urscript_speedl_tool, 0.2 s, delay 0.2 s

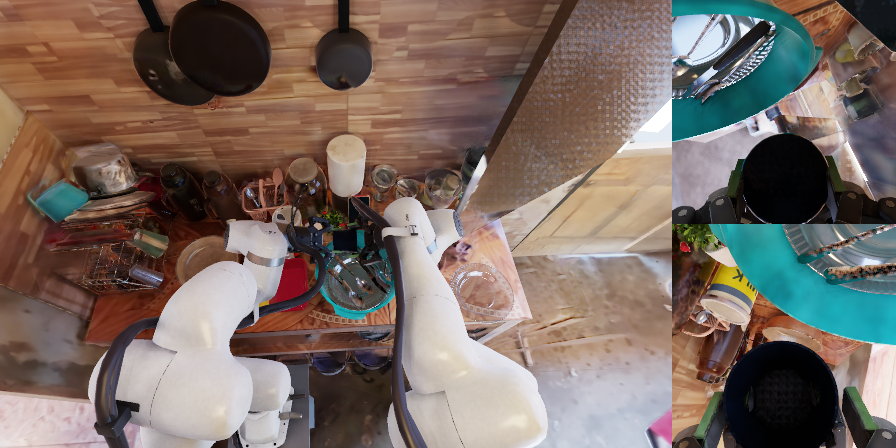R 19 954 480, -76 62 19, 3 32 -95, 90. L -17 956 482, 81 54 22, -3 -34 94, 62. Camera 1210, -2 87 49, 100 2 0

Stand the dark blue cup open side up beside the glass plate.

speedl(in_tool([0.000, 0.000, 0.000, -0.01, 0.01, -0.01]), a=5) # right
rq_move(113) # right
speedl(in_tool([0.000, 0.000, 0.000, 0.00, 0.00, 0.00]), a=5) # left
rq_move(193) # left
